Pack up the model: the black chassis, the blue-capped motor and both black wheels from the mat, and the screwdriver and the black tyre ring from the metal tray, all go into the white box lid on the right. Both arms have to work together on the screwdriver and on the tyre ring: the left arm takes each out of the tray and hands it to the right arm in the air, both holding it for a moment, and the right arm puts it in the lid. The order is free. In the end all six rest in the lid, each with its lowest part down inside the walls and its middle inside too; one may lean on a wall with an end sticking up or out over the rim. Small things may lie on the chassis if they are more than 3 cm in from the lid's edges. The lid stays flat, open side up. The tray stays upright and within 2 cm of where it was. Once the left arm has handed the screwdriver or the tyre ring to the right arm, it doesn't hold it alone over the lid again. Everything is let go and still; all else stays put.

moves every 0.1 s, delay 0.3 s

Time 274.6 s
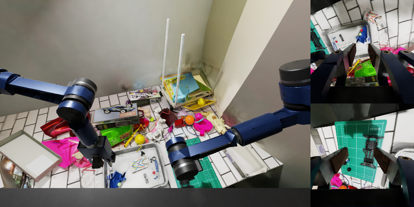C549 R542685303529596503408529475057 L454653304500600499400500495027 E500548

R497510498503501500500 L506513501500496500500
R498504499 L502505500
R499502501
hold
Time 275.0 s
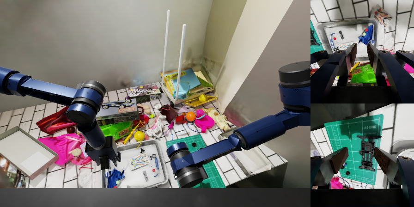C549 R540682301528596507406528483057 L458653303500600500401500483023 E500548

hold
R499504501499500504500
R498507501498499508500
R500514503495499516500
R499520504493499523500
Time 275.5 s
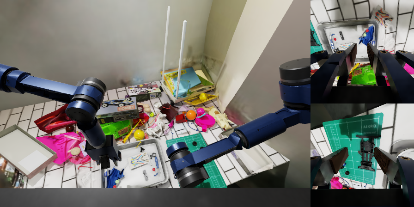C549 R540680301526596507405527483057 L459651303500600500402500483023 E500548

R504526506496500514500
R506531504499501504500
R502525500
R501517498
